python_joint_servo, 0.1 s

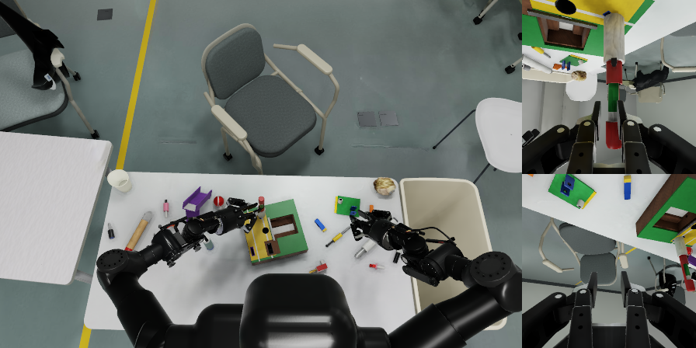R joints 107 -58 -60 108 -76 -13 -3, 392 -252 261, 58 38 -72, -55 83 -1, 30. L joints -49 31 -16 -85 119 -9 -5, 426 72 183, 51 -69 -51, 80 60 -1, 21. Camera 28 29 1372, 41 3 -91, 6 -100 0
right.servo_j([1.863, -1.004, -1.039, 1.890, -1.320, -0.219, -0.051])
right.gripper.move(0.030)
left.servo_j([-0.860, 0.542, -0.273, -1.476, 2.076, -0.151, -0.086])
left.gripper.move(0.021)

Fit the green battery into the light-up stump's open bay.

left.servo_j([-0.819, 0.652, -0.293, -1.627, 2.048, -0.172, 0.000])
left.gripper.move(0.022)
